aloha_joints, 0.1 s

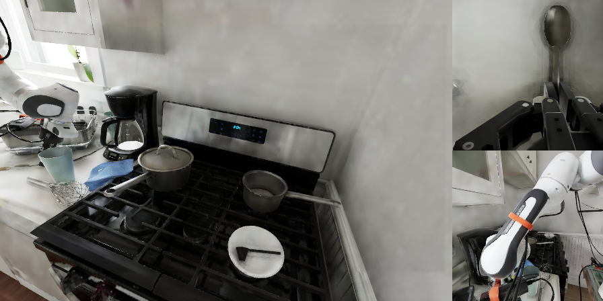R joints 19 25 11 -123 27 136 51, 414 328 17, -32 28 -90, 67 74 -1, 10. Camera 123 -601 480, 83 34 -44, 42 -90 11
[0.326, 0.438, 0.198, -2.155, 0.473, 2.366, 0.889, 0.11]

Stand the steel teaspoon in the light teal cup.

[0.351, 0.218, 0.169, -2.264, 0.376, 2.312, 0.993, 0.00]
